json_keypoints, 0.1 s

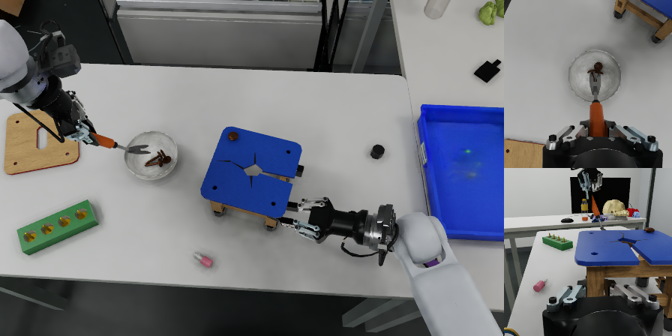R 479 -8 86, 20 95 -24, 98 -21 0, 24. L 577 366 173, 8 -14 -99, -92 -40 -1, 21. Camera 167 14 896, 45 3 -89, 7 -100 0
{"right": {"points": [455.1, -121.8, 115.2, 457.6, -3.3, 86.3, 500.7, -12.4, 86.3]}, "left": {"points": [567.6, 383.0, 292.0, 557.9, 358.3, 173.2, 595.4, 374.5, 173.8]}}

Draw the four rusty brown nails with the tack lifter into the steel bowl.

{"right": {"points": [453.9, -120.0, 114.4, 467.4, -3.9, 85.3, 487.0, -7.9, 85.3]}, "left": {"points": [550.2, 381.9, 303.6, 558.9, 349.2, 188.1, 576.8, 358.2, 188.6]}}
